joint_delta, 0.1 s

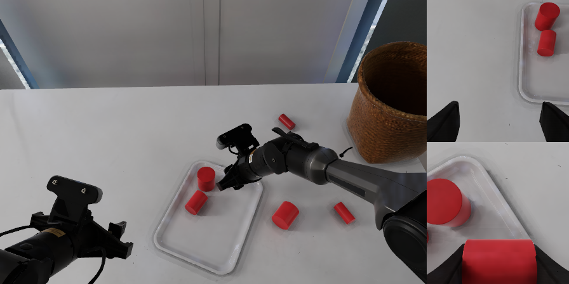R joints 34 114 -75 6 28 -8, 406 -41 75, 38 27 -88, 56 -83 -1, 48. L joints -20 51 -32 -1 34 -3, 233 215 193, 63 -19 -75, -33 -94 -4, 69. Camera -13 28 730, 62 -1 -79, -2 -100 0

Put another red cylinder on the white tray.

R527494578476415540458 L554276657536464465501
